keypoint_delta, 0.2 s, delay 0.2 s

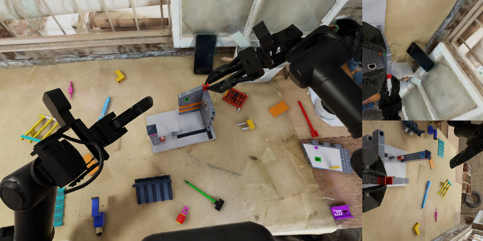R 89 548 363, -84 50 -21, -24 0 97, 14. L -91 484 267, 54 41 74, 62 -78 -3, 30. Camera 718, 0 91 40, 100 0 0

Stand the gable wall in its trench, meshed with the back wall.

R499499500503501490498501510 L500500500503496500497503500
